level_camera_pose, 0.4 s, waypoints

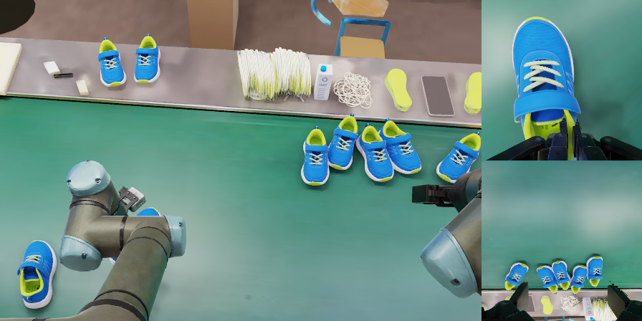R 360 781 450, 2 89 46, -100 -2 7, 88. L -266 1126 505, 8 100 -3, 78 -8 -62, 7. Camera 1213, 0 83 56, 100 0 0
R590695362502589546400498507088 L433782376508600497578492438007

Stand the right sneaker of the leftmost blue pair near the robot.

L430788356511599497594489468000
